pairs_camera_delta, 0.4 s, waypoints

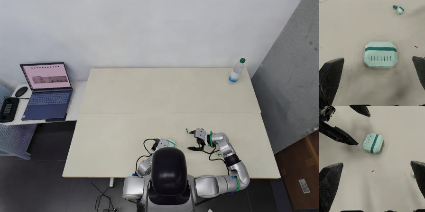R 165 188 984, -79 17 59, 21 -83 52, 80. L 42 221 1031, 42 -33 84, 86 43 -27, 82. Camera 1049, -2 -52 -85

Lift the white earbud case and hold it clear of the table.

R: position x=+7 y=-6 z=-4 rotation rx=+0.5 ry=-0.5 rz=-0.1 grip=-1 | L: position x=+3 y=-1 z=-1 rotation rx=+0.1 ry=+0.7 rz=+0.3
